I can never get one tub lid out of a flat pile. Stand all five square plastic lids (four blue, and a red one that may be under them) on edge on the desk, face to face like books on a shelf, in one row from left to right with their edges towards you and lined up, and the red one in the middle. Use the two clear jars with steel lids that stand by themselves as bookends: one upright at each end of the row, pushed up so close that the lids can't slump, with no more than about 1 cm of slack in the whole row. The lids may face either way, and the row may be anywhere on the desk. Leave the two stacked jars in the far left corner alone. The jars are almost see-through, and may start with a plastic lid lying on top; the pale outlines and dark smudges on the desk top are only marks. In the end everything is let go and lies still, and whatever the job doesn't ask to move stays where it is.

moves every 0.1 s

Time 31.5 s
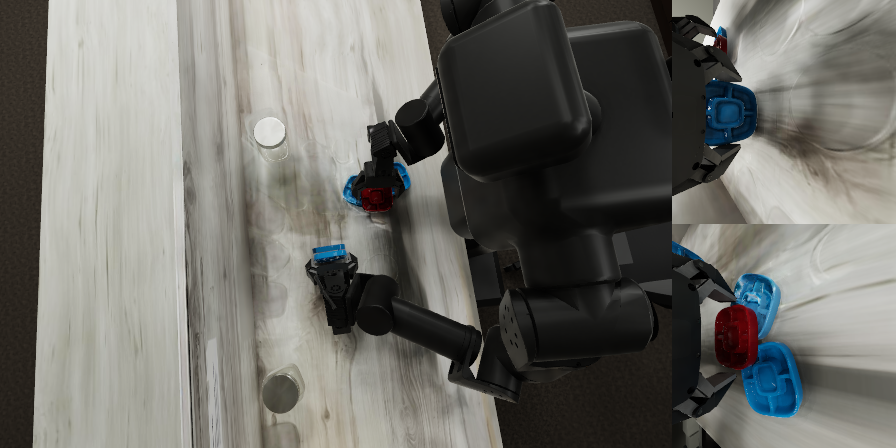C579 R529753317502591458600500505095e586672392 L496748277492582557401500486097e579683222

R500500498500500500479 L501494494500500500514e500497490
R501501499500501500490 L501488490e501495486
R500501499500501500490 L500488490
R500489500500500500490 L501483494
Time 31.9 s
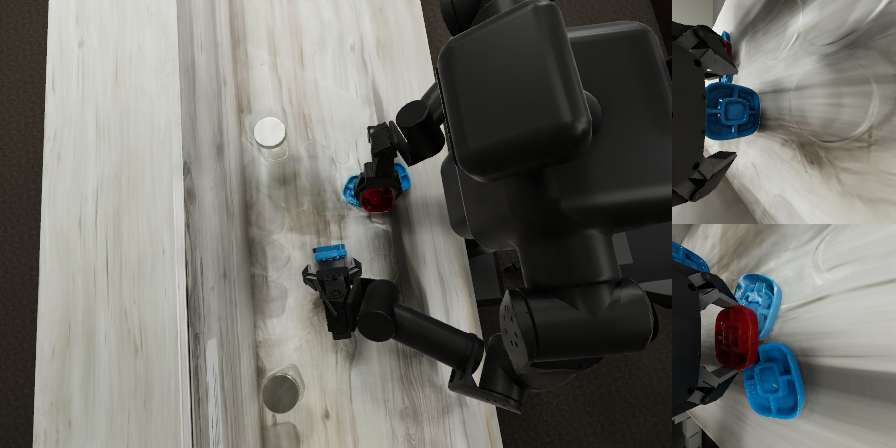C579 R529753316502590457600500505089e587673391 L496745275492582557401500486107e580682218

R500477500 L502478496
R500482499 L500485498
R501494498 L500496499
R502500500
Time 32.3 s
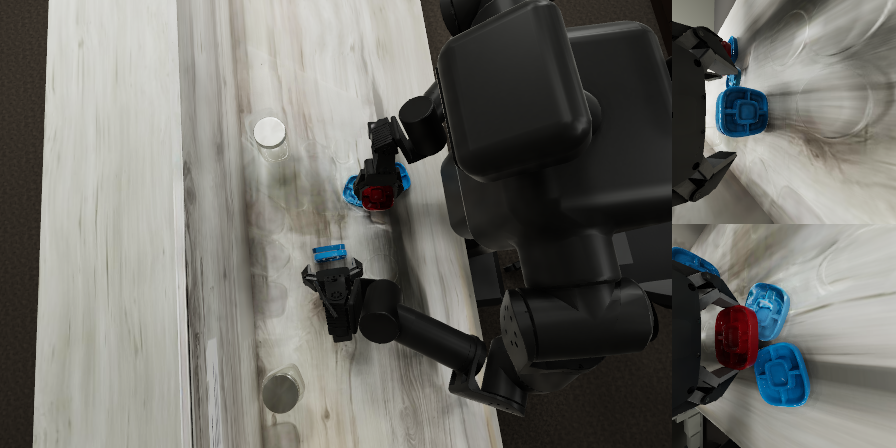C579 R529747316502591458600500505089e587672392 L496739274492582557401500486107e580681217

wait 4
R498500497500496503490 L500494495498501502500
R495499495500492506490 L500488490496503504500
R490497494499488509490 L499486480493505507500
R488495493499485511490 L498488472491507509500
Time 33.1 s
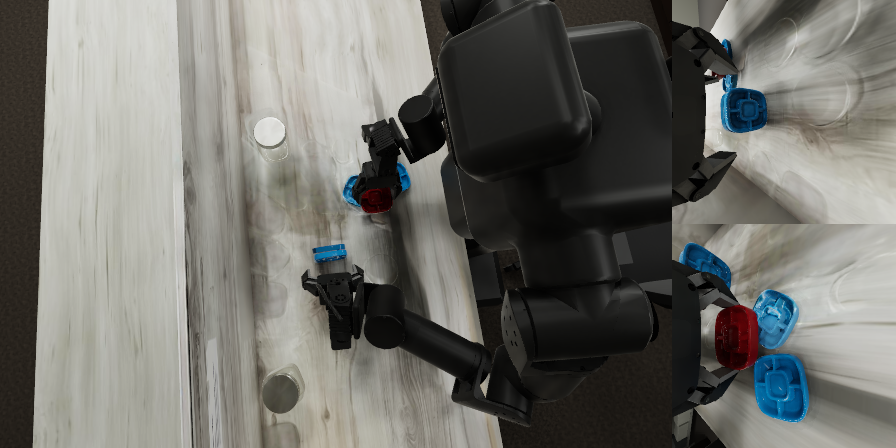C579 R527746314499590457598510518089e584671395 L496735268489585552401492492107e581679212

R487494494499484512490 L497491467490507509500e501483468
R487493494499484513490 L495493465490507508500e499481467
R487493496499484513490 L495494466490508508500
R488493496498484512490 L493494466490508508500
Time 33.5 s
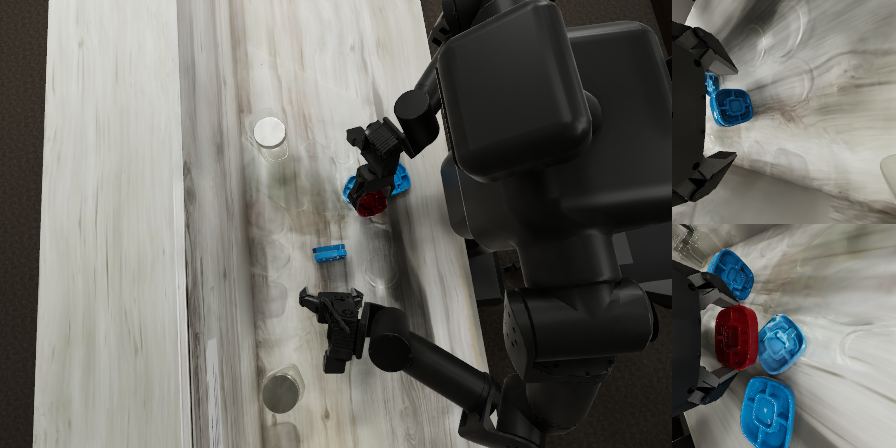C579 R522743312493588454587528540089e578670401 L494732255483590541402480504107e582672201

R487494497498485512490 L494495466490507508500
R487495497498485512490 L494494467490507508500
R488496497498484513490 L495494469490508507500
R488496498498484513490e486495509 L494494470490508507500
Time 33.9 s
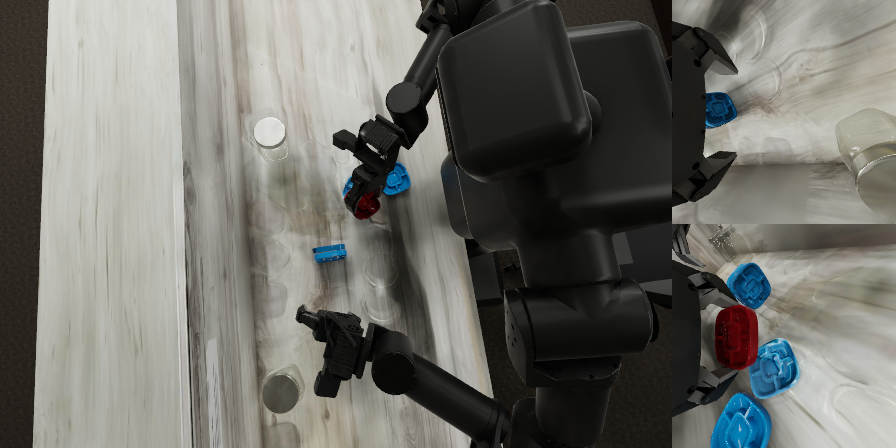C579 R518740310489585448570544557089e571667406 L491730242477592530406470518107e582665192

R488497498498485512490e487496508 L494494471489507507500
R486497499498486513490 L494494472489507507500
R486498499498485513490 L494493475490508507500
R489499498498485512490 L495493476490508507500
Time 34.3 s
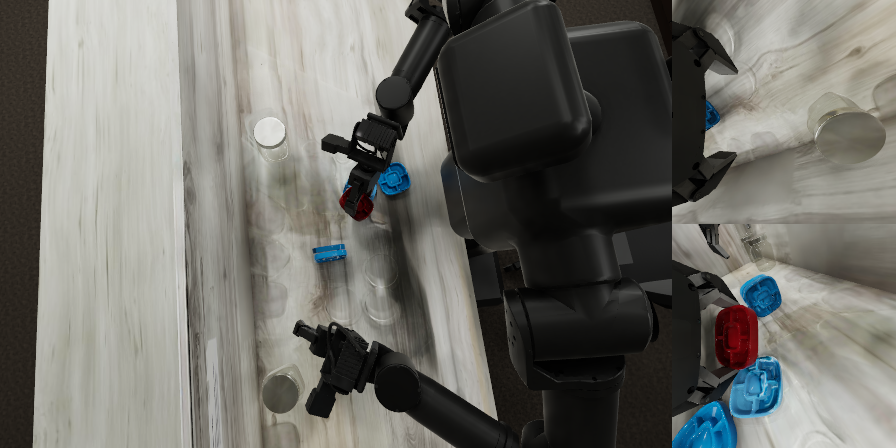C579 R514739308486580442546557568089e565665409 L488727230469593519413465533107e582658185

R488499498497485513490 L495493478489508507500
R488499497497485513490 L496494479489509506500
R488500498498485513490 L496494481490509506500
R488499496497485513490 L495494481490508506500e502488492
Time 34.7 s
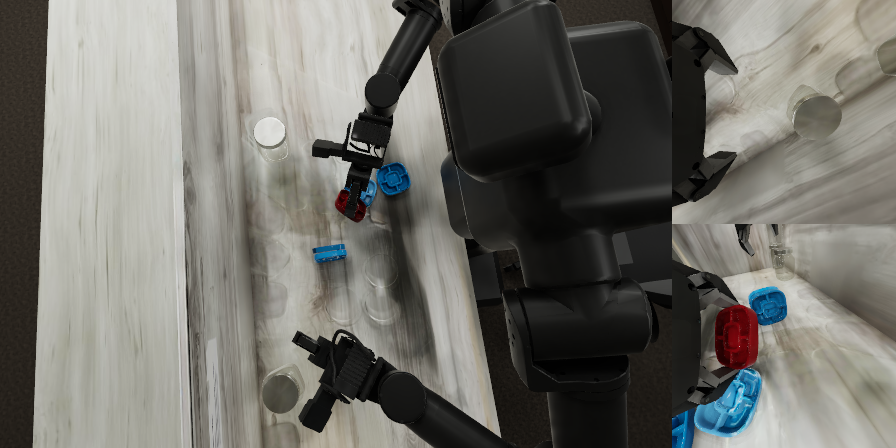C579 R510738307485575435518567572089e558664411 L486724222462592508421463549107e582651181

R488500496497485512490 L496494483490508506500e502489494
R488500496497486513490 L496495484490508506500
R488500496496486513490 L497495485489509505500
R490501495496486512490 L497495486490509505500
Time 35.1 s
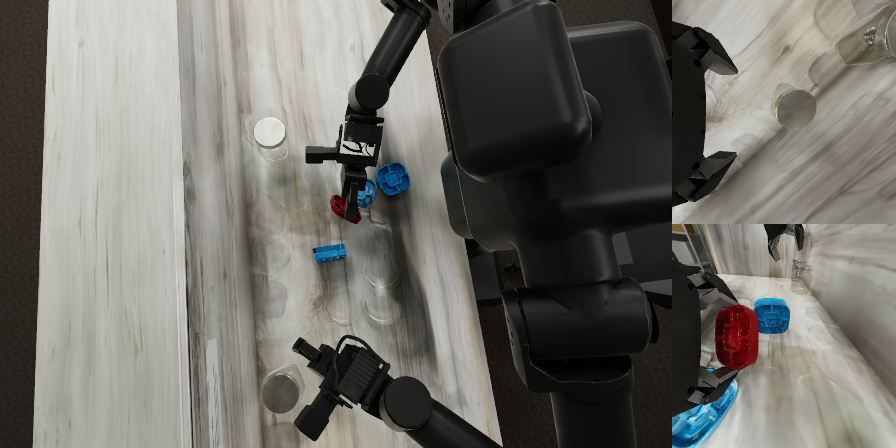C579 R507738305486569429493571570089e553664411 L484722215455589500430465562107e582647178

R489501495497486513490 L497495487490509506500
R490500494497486514490 L497496487489509505500
R490499492496486513490 L498496489490509505500
R490499491496486513490 L498496489490509505500
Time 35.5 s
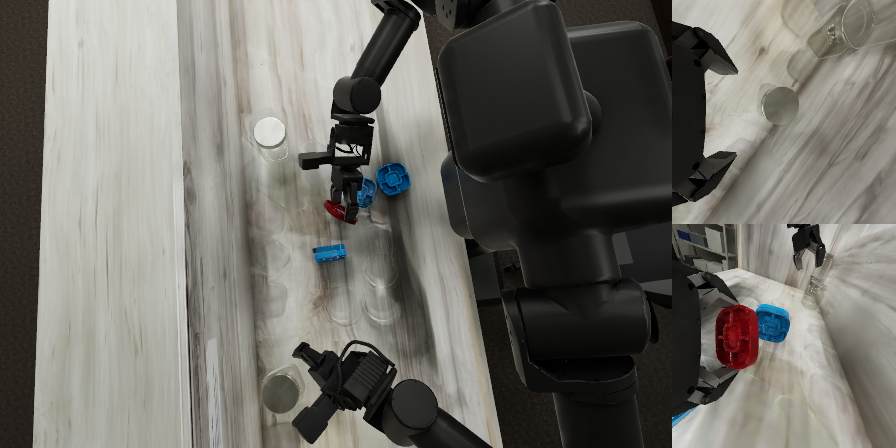C579 R503738302490562422462570560089e547664410 L482719209446584492443471577107e581640175

R489500491496486513490 L499497489490509505500
R491500491496486513490 L498497490490509505500
R491499491495487514490e494506492 L499498490490509504500
R491499490495487514490e495507491 L499498490491509504500
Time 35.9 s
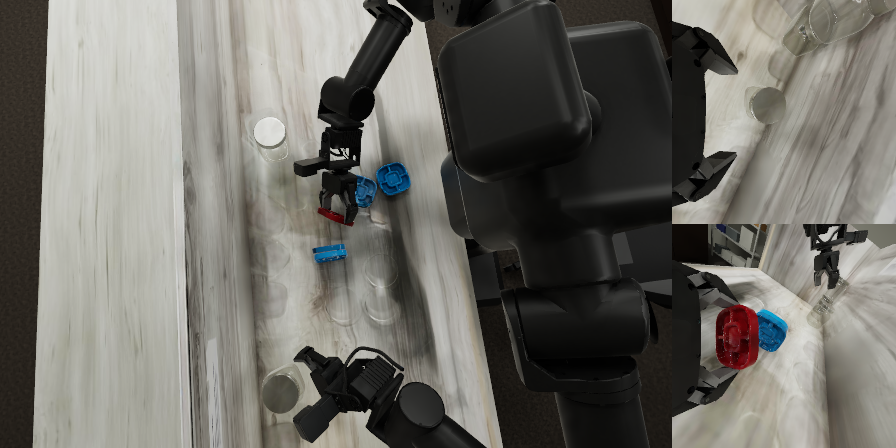C579 R500738299495555417437563545089e543666407 L480717205438578488456479588107e580635173

R492500489496488513490 L499498490491509505500
R492499489496487514490 L499498490490509505500
R493499489495487514490 L501500491491508503500
R493500489495488514490 L501500491492508503500
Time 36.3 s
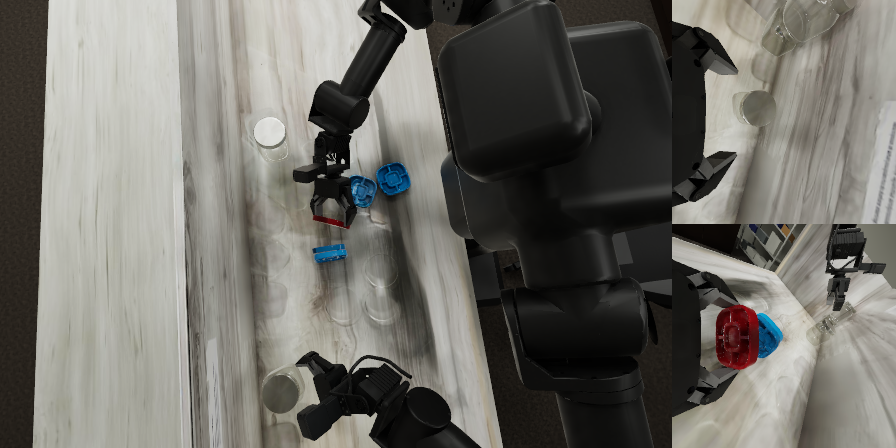C579 R497738295501549413418550528089e540668404 L479716201431571486469489594107e579630171

R494501489496488514490 L500499492493507503500
R494500489496487514490 L501501493493506502500
R494500489496488515490 L500501495494505502500
R495501489496489515490 L500500496496505502500
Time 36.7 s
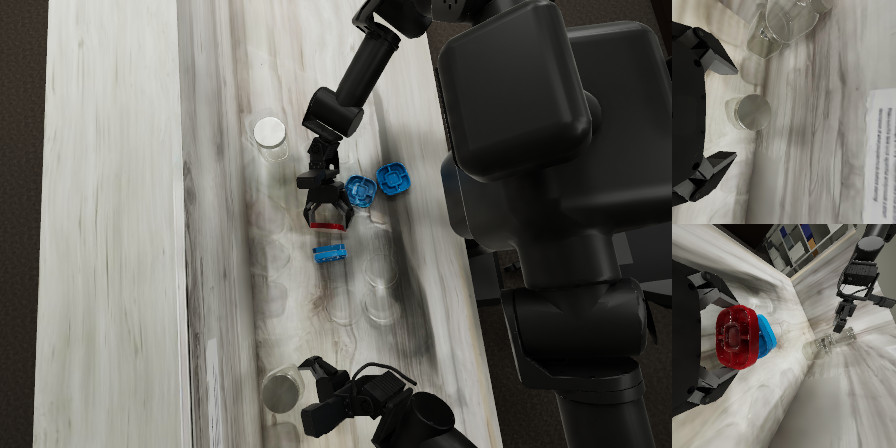C579 R495739292506545411407534511089e537669400 L478715198427567485477496597107e578627171

R497502490497489514490 L500500497497504502500
R497503491497490513490 L501501497498502501500
R497501493498493510490 L502502498499501500500
R498502494498494509490
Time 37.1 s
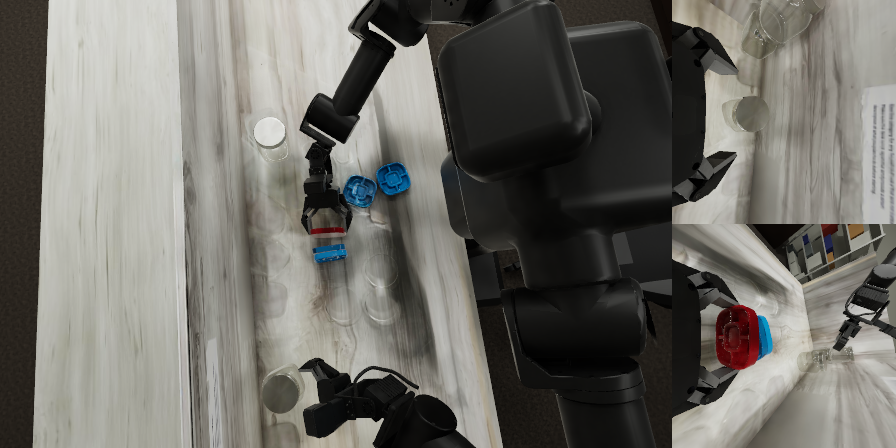C579 R495740289510543410401515496089e534671396 L478715197425565486481499598107e577626170

R498502494498492510490 L501501499499501500500
R499503495499494508490
R498502495498496507490e500505492
R499502496498496507490e501505492
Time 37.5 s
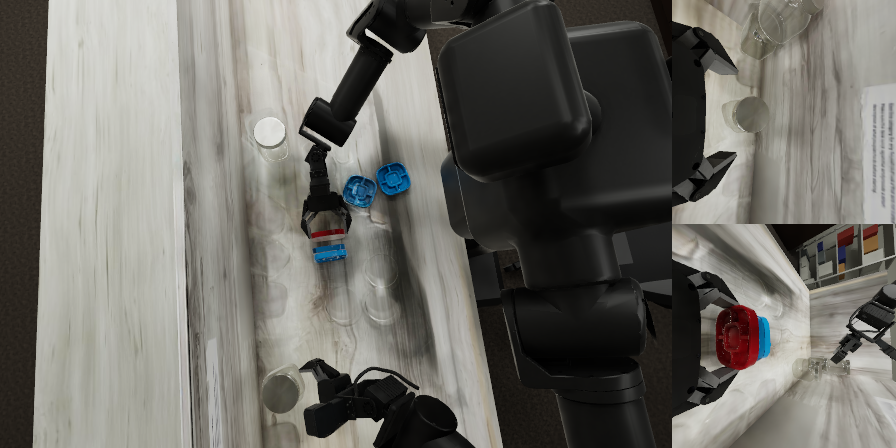C579 R495741287513543410401502487089e533673393 L478715197425564486481500598107e577626170

R499501497499498503490
R499500498
R498499499
R498499499
R498499499
R498499499
R498499499
R498499499
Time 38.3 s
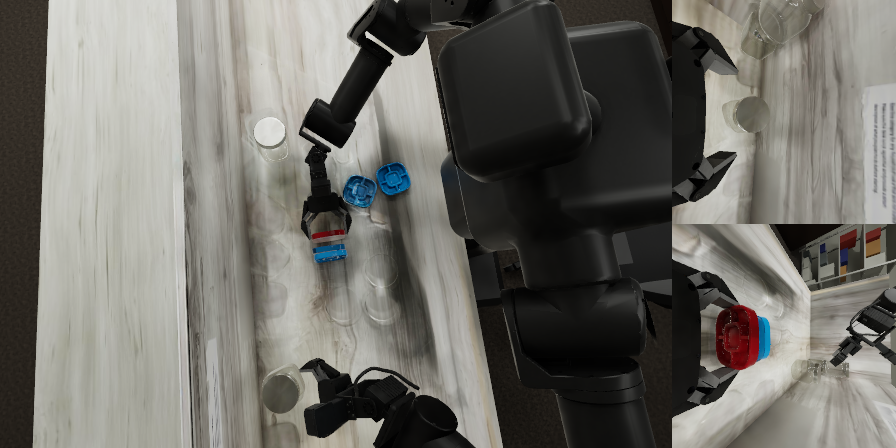C579 R495741287514542410401501485089e533673392 L478715197425564486481500598107e578626170

hold
hold
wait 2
R501504495 L488509499
R501508491 L476519498
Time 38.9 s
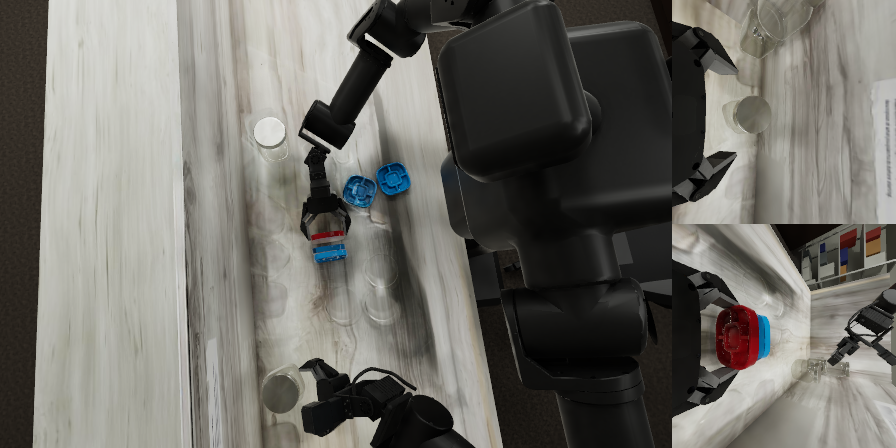C579 R494742285513542410401501486089e533674391 L477719197426566486483502599107e579631172

R502506493 L479510498
R501506494 L477508499
R501509494 L473516497
R502507495 L480512499
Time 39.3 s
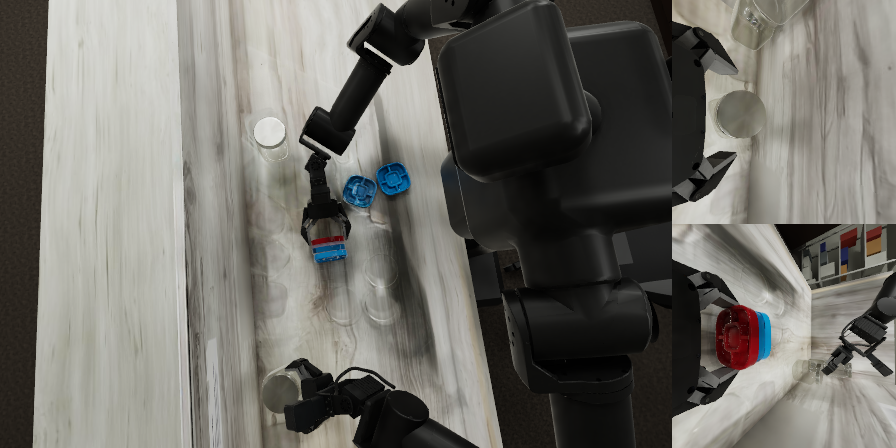C579 R495745283513542410401501486089e533675387 L468725196425565486482501598107e579645177

R502504498 L482506499
R501503500 L483511498
R501502500 L486509499
L491503500
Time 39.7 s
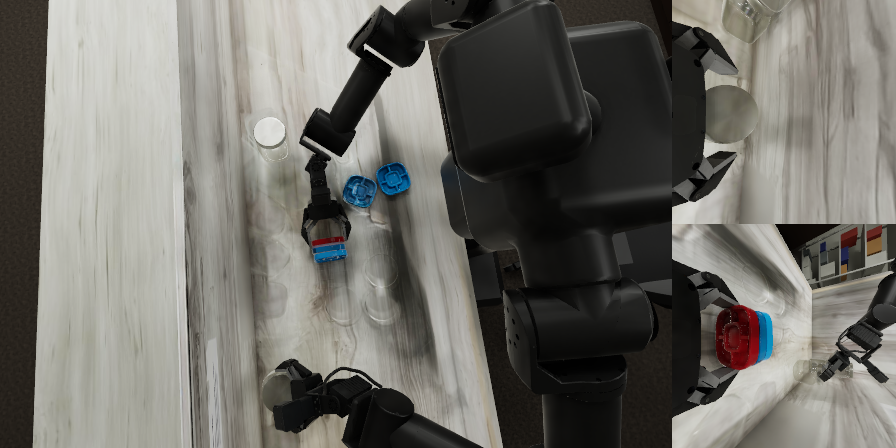C579 R495745283513542410401501486089e533676386 L463728195425565486481500598107e577651180

R501501500500500501519 L495501501500500500467
R501501500500500501519 L498501501500501500467
R500498508501499500515 L499500501500500500475
R500495514501499500505 L500500501500500500489
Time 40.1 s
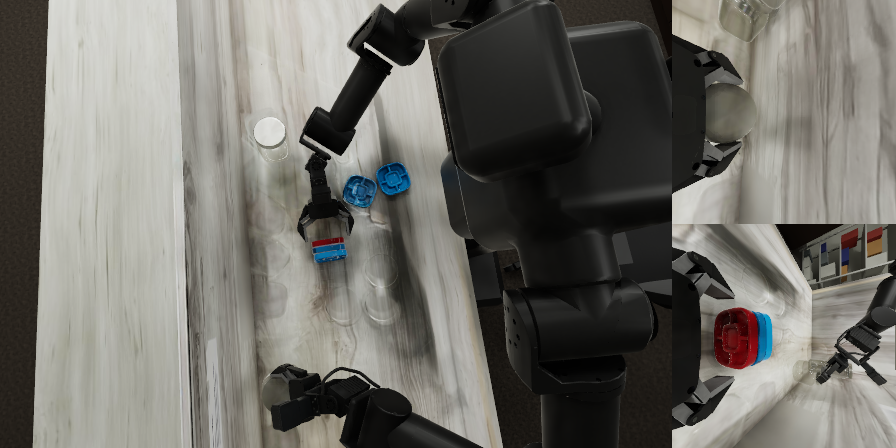C579 R495745283514542410401500485107e533675387 L462728195425565486482500598086e576652180

R498495515 L500500501500500500489
R499488510 L500488501501500500489
R500481507 L500476501
R500486504 L498480499
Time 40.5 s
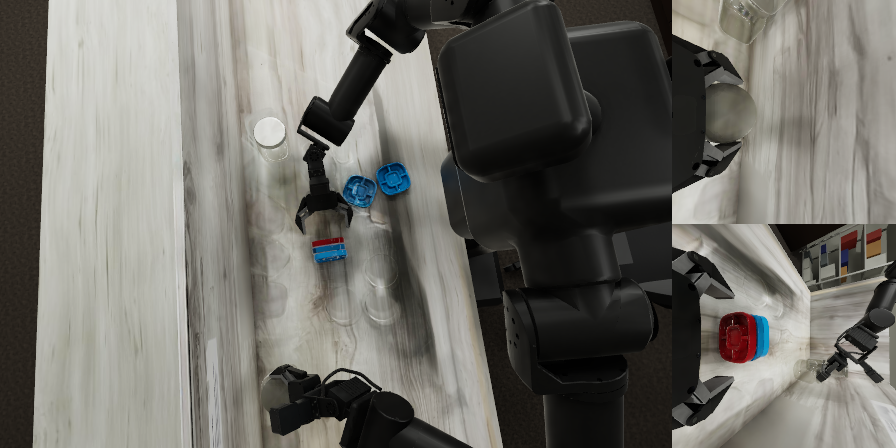C579 R494739287514543411401500485107e533672393 L462723195425565487482500598086e577649179

R501496503 L499493499e502500500
R501501502
R501502502
R501502501 L499499502
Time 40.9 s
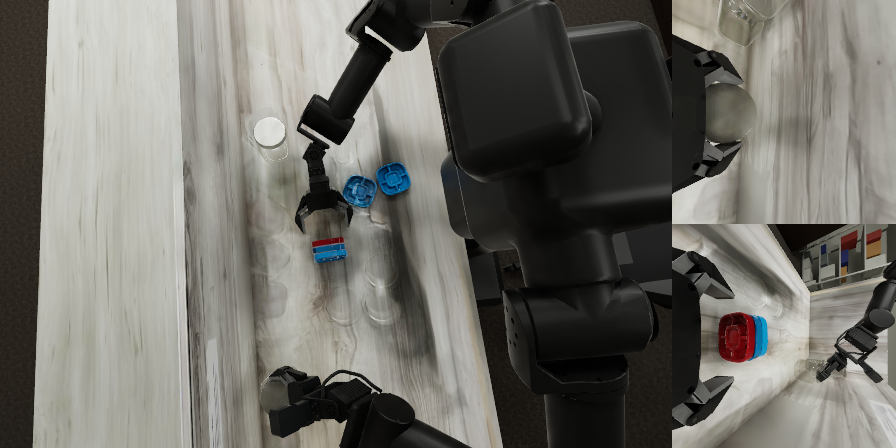C579 R494738288514543411401500485107e533672394 L462723195425565486482500598086e577648178

R501502501 L499499502
hold
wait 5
R502495510501496501500 L505499512500501500490
R503490519502492502500 L511498525500503500490
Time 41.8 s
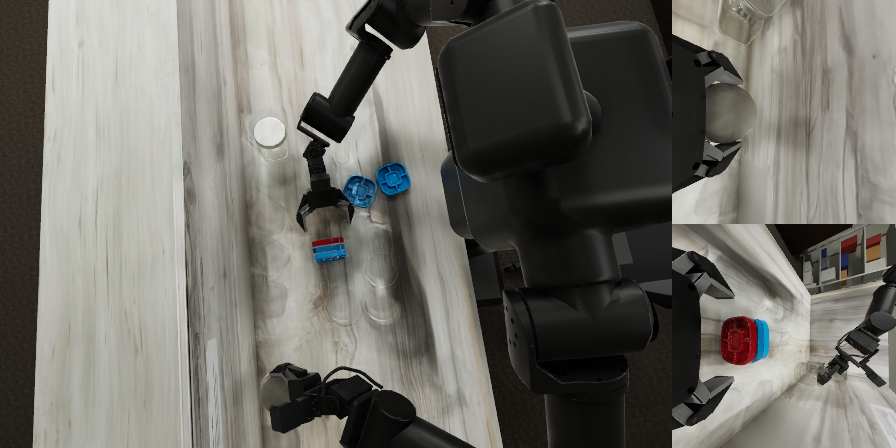C579 R495738290517544412402500481107e533671395 L463722198425564487483500599086e578649179

R503494524503489503500 L515498533501504499490
R506500524503488504500 L517498534501504499490
R508504525503488504500 L517497534501504499490
R505503516502493502500 L512499520
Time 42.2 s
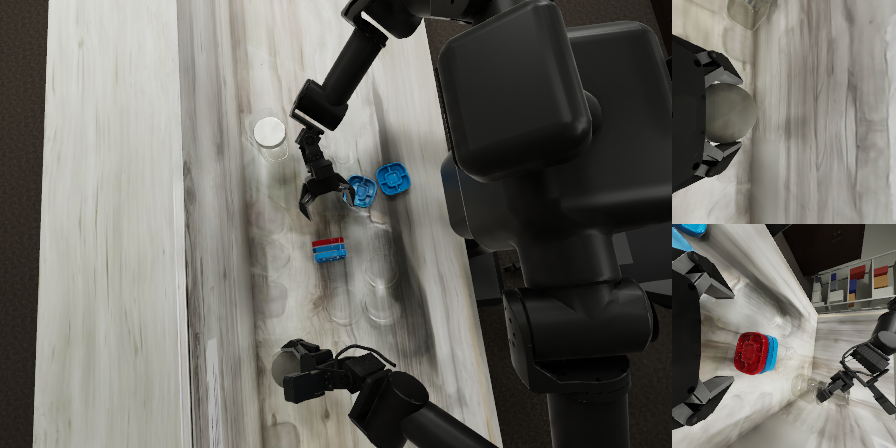C579 R498737300529548417406496466107e530667399 L469720211424565492488498599086e580648179

R504503515503493502500 L511500520500503499490
R509503519503489503500 L514499526500504500490
R508504523503488504500 L518499534501505499490
R507504521504488504500 L519501533501504499490
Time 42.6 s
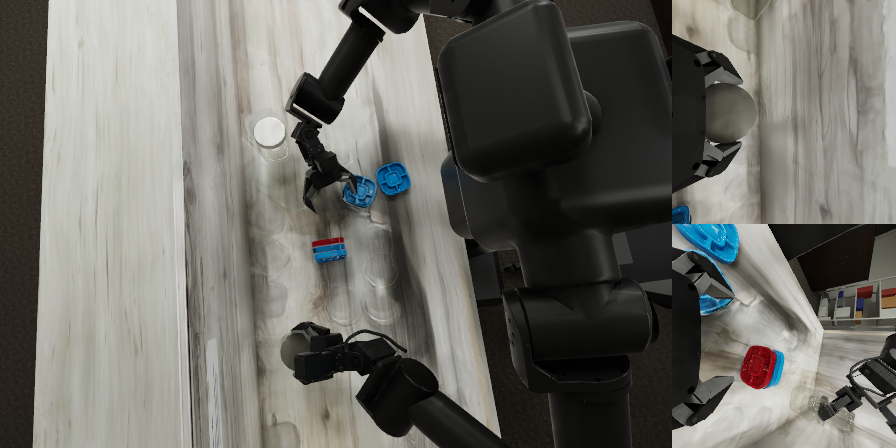C579 R502739306538552423412495453107e529666400 L473719220424565495493499600086e581648179

R506503519504487503500 L519502533501504499490e509510508
R505502517504488503500 L519504532501504499490e510511508
R504502515504488504500 L519503532501504500490
R505501515504487503500 L520504532501504499490
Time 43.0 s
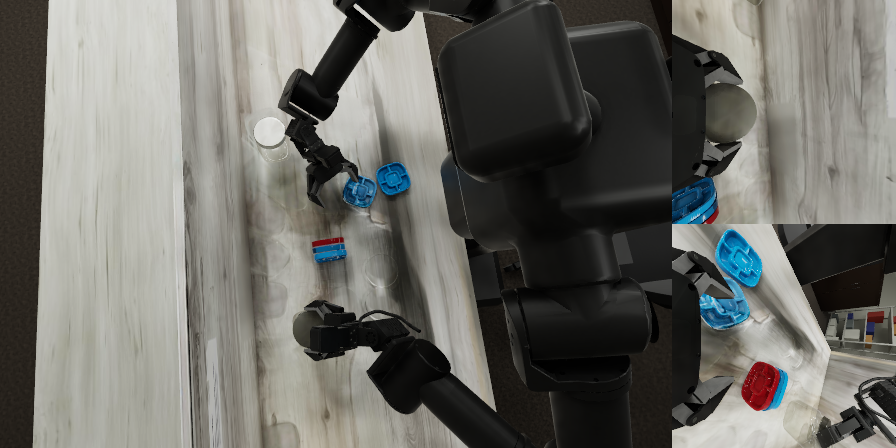C579 R505740313548558434422494437107e526664400 L480719233424565500499499600086e584652182

R503500513503488503500 L519505530501504499490
R503500511503487503500e495501495 L518505529500504500490
R504501511504486503500e495502493 L519505531500504499490
R501500508503489503500 L517505528501503499490
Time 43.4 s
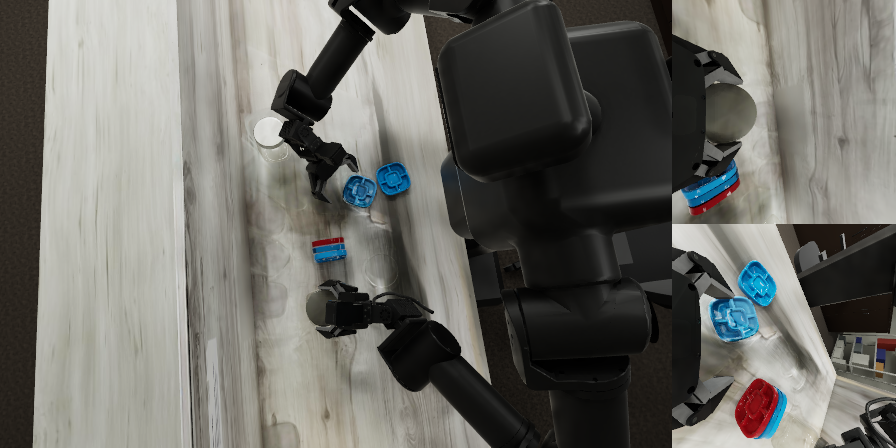C579 R508741320558564450438496422107e524664398 L488721246424565505505499600086e587656185

R500500507503490503500 L513504523500503500490
R501501507503490502500 L511505520
R501500505502491502500 L509505518500502500490
R501500505502493502500 L507503515500503500490
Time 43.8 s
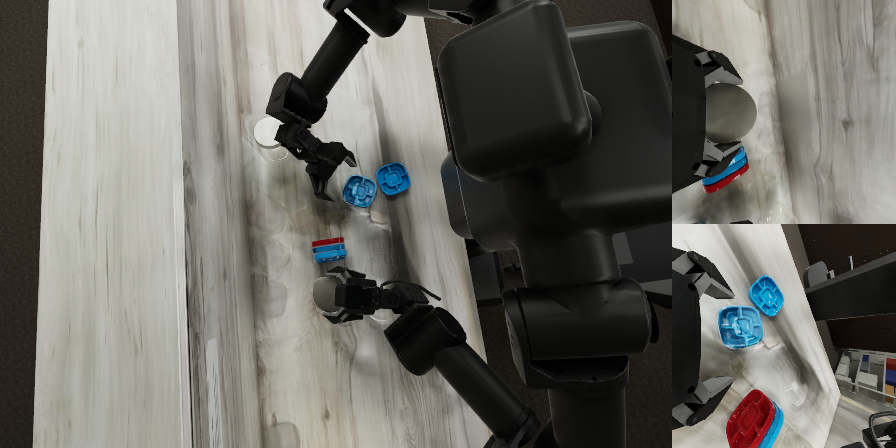C579 R509742323562567460448497414107e521664397 L492723253424565507509500600086e588660188

R501500503501495501500 L506503511
R501500503501494501500 L503503509
R501501504502494501500 L502503508500501500490
R500500504502494502500 L502503506
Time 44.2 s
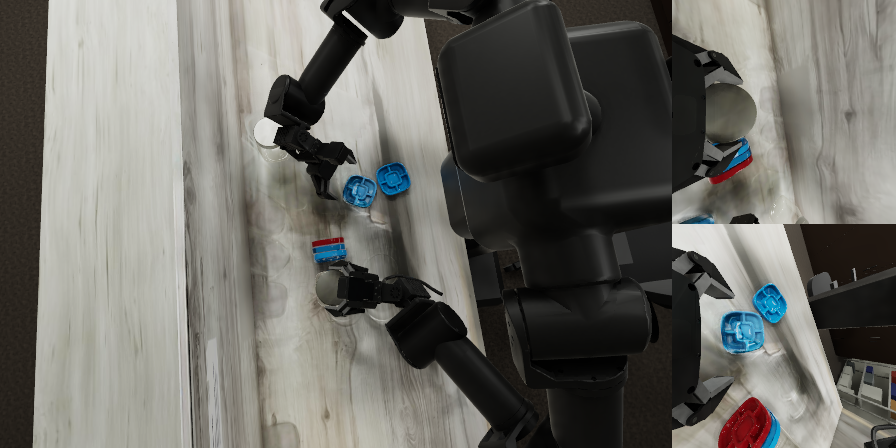C579 R510742325564569467455499411107e520664395 L493724257424565508511500599086e588661190

R501500504502494502500 L501504506500501500490
R501499503501494501500 L501504506
R501500503501495501500 L502504506500502500490
R500500502501496501500 L502503505
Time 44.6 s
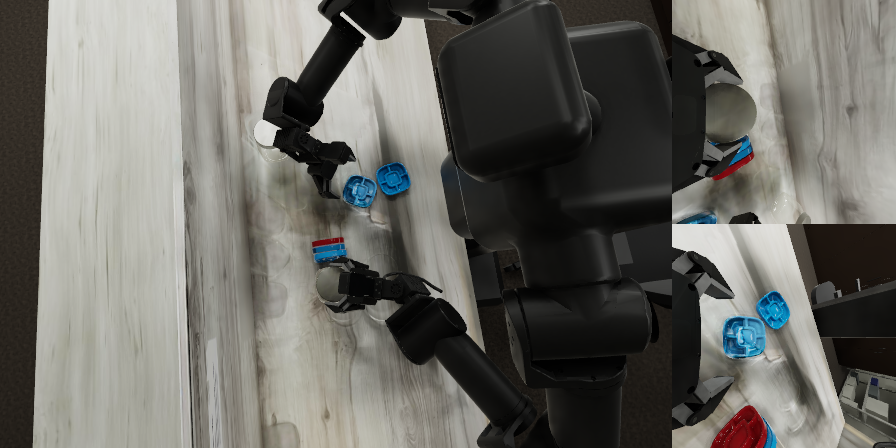C579 R510742327565571473462500408107e519663395 L493725259424564510512500599086e588662191

L501502502e503503504
hold
hold
hold
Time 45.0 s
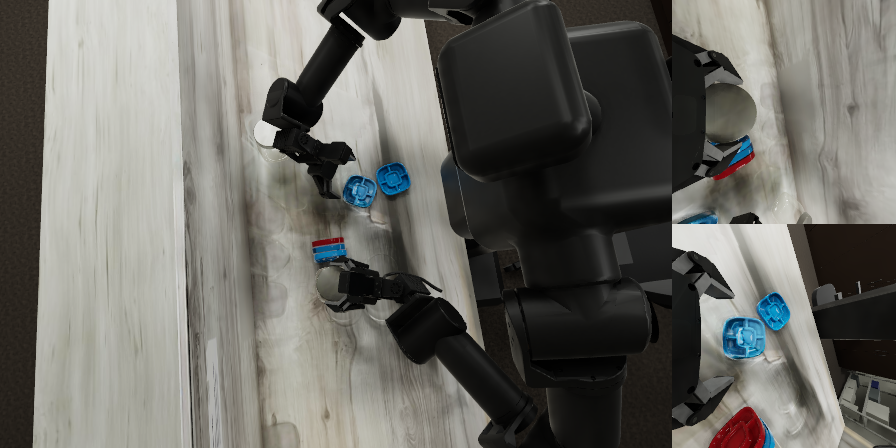C579 R510742327566571474463500407107e519664394 L493725259424564510513500599086e589663192

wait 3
R508510496 L500503506
R516519493 L498506512
R524523491 L498507513
R524523491 L498505510
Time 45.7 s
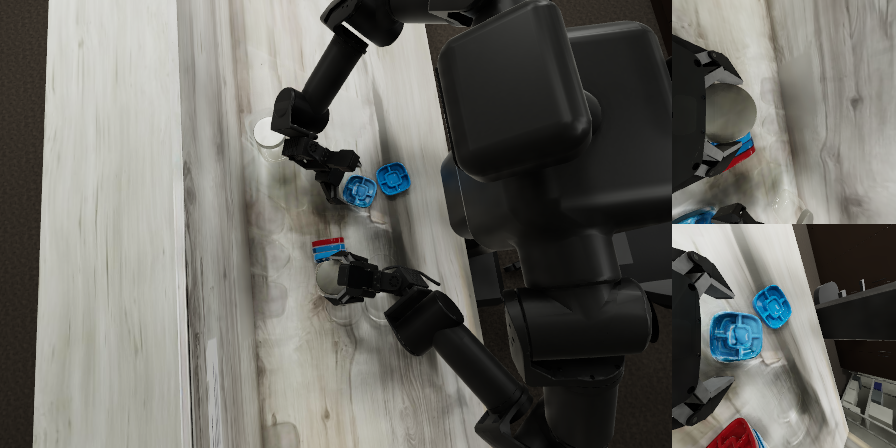C579 R516749324565572474463500407107e520666392 L493727263424564510513500599086e589666195

R519518493 L499504505
R515513496 L499504502
R509508497 L500503499
R507505498
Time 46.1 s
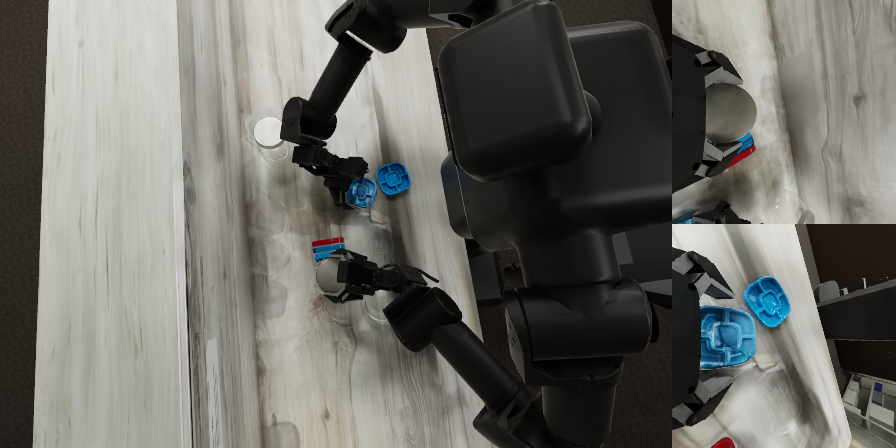C579 R520754322565571475464500407107e522669390 L493728264424564510513500599086e588667196

R504503499500500500472 L500501500500500500522
R502502500500500499472 L500501500500500500522
R501501499500500499479 L505491499500500500517
R501500500500500500490 L508483499500500500505
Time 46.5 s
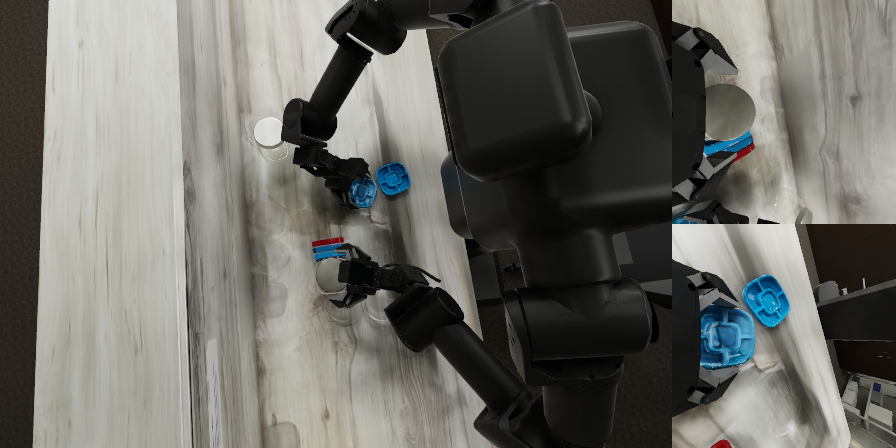C579 R521754322566571475464500407089e522669389 L494725264424564510513499599107e589667196

R501501500500501500490 L509483498
R501501501500501500490 L507489498
R501489502 L506484498
R501477502 L505477498
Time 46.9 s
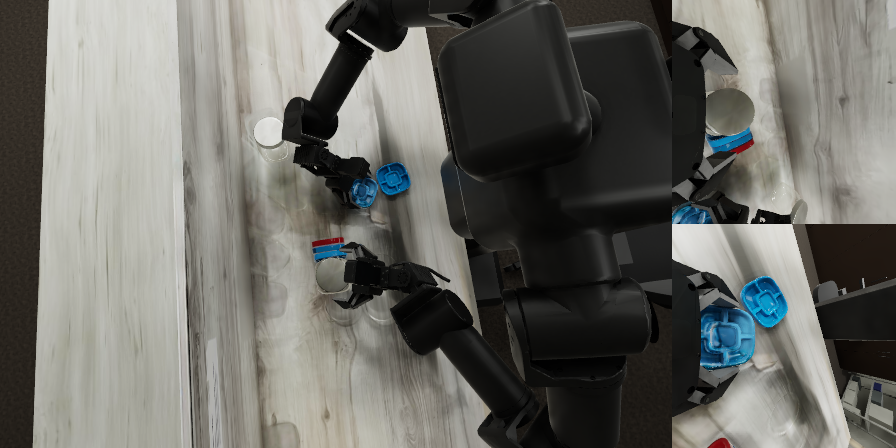C579 R521752322566571475464501407089e522668391 L496718264424564510513499599107e590664193

R500482500 L502484498
R500494500 L500495498
L501501498
L501501498
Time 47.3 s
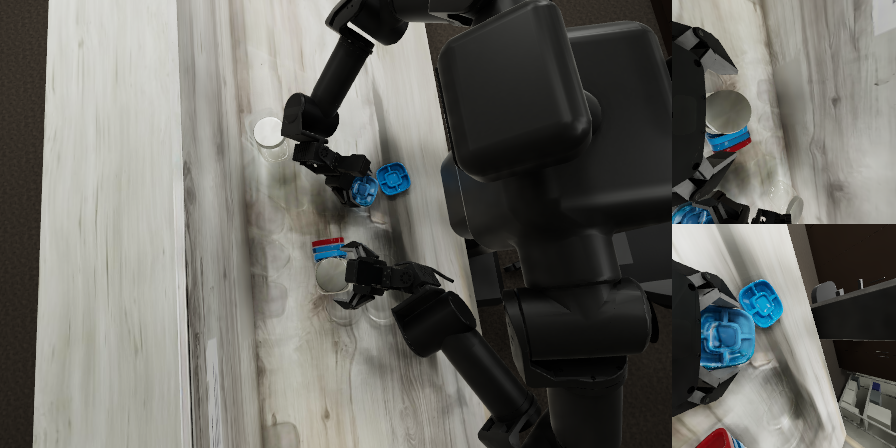C579 R521749322566571474464500407089e523667394 L496715264424564510513499599107e589663192

L501501498
Le503501503
Le503502503
hold
hold
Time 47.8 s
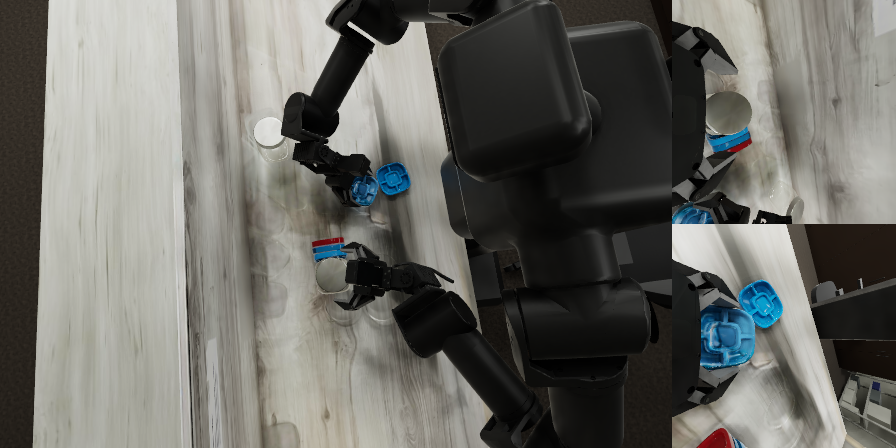C579 R521749322566571474463500407089e523667394 L497715264424564510513500599107e590662192

hold
R497499498498497503490 L503492499
R494498496496493507490 L507483497
R491496493493490511490 L512478490
R490493491492488512490 L516477485
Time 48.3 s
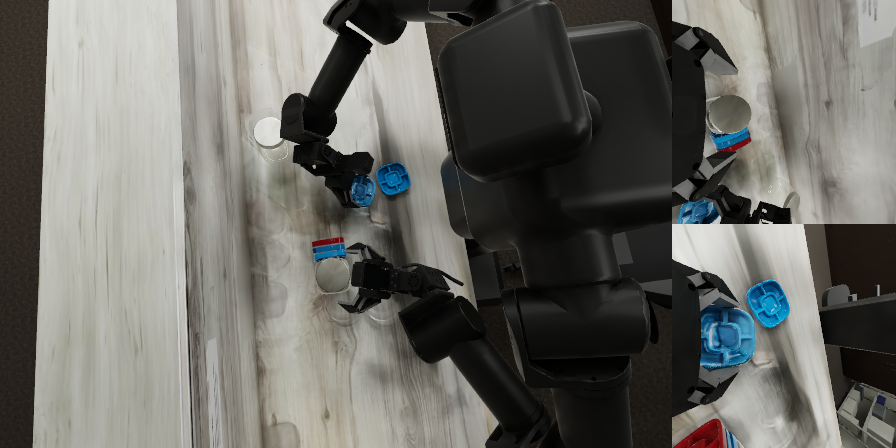C579 R519748321560576476474491404089e521666394 L500708261424564510513499599107e591657188

R490492493492487513490 L517479484499501499500
R489492494491487513490 L517482485
R490493496491487513490 L514483486
R489494496492487513490 L513485488
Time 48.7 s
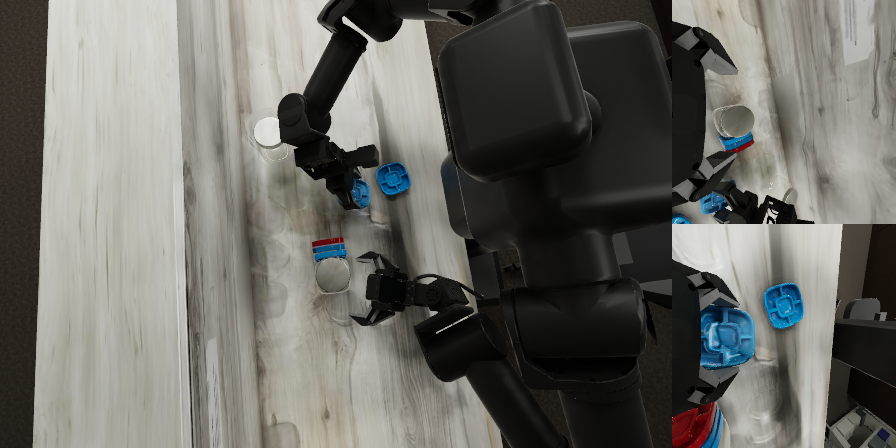C579 R516745319549584477496476403089e519664394 L505700256424564511513499599107e590644179

R490494495492487512490 L511488491
R490494495491487512490 L511490492
R490495495491487513490 L509493493
R490496495492487513490 L508495495
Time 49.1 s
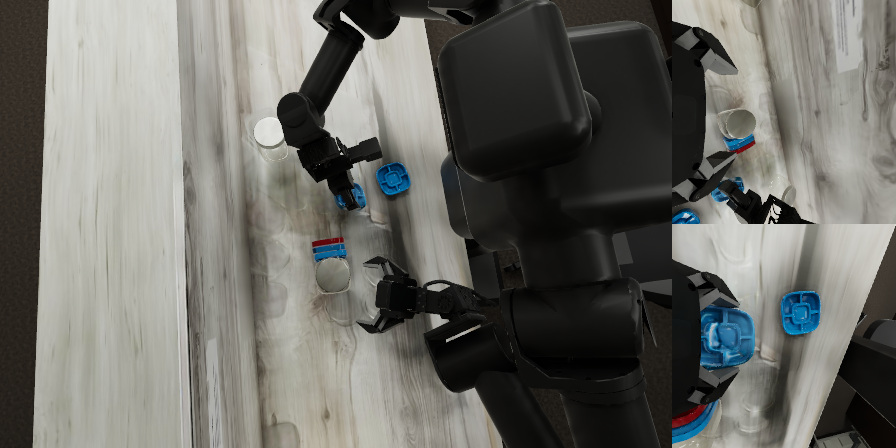C579 R512744317538589475520466408089e518663394 L508695253424564511513500599107e587634174

R490496493492486512490 L505497496
R490496492491486512490 L503498497499499500500
R489496490491487512490 L502499498
R490497490491487511490
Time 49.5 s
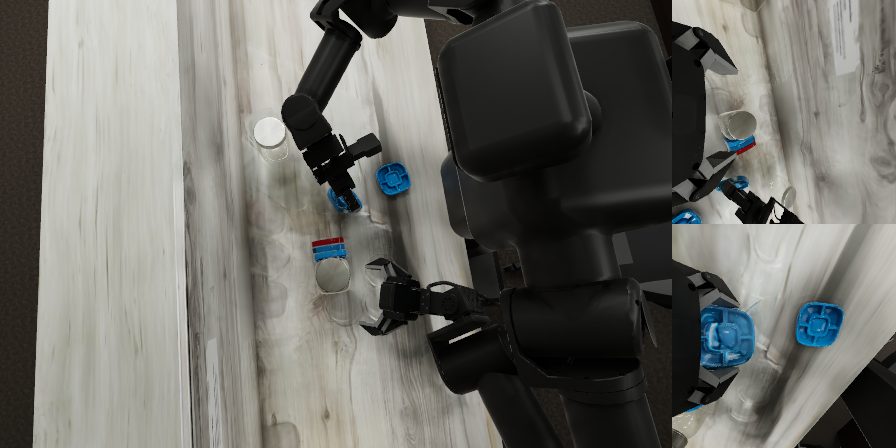C579 R509743314528591470544461419089e517662394 L509694252424564510513500599107e586632173

R489497489491486511490
R489497488492486512490e500502497
R490496487491486512490e500502498
R492497486491486511490
